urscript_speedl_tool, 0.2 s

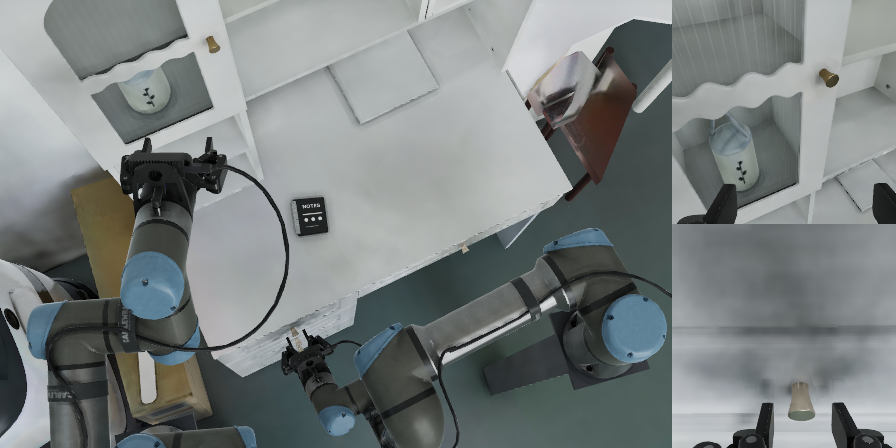R -100 2173 257, -34 61 71, 90 0 43, 42. L -236 1188 436, -1 53 85, 100 0 1, 88. Camera 2037, 0 97 25, 100 0 0

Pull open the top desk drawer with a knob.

speedl(in_tool([-0.001, 0.000, 0.012, 0.00, 0.00, 0.00]), a=5) # right
rq_move(133) # right
speedl(in_tool([0.000, 0.000, 0.000, 0.00, 0.00, 0.00]), a=5) # left
rq_move(1) # left
